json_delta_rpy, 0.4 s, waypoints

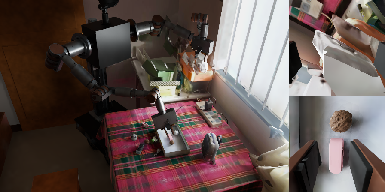R 663 -68 59, 40 8 -91, -44 -86 -27, 29. L 478 427 344, 0 2 -100, -100 -3 0, 72. Camera 1400 -949 1117, -61 55 -56, 67 74 0

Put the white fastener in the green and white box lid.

{"right": {"position": {"x": -2.8, "y": -5.9, "z": 21.4}, "rotation": {"roll": -0.1, "pitch": 0.2, "yaw": -0.3}, "grip": 0.43}, "left": {"position": {"x": 0.0, "y": -0.1, "z": 0.0}}}
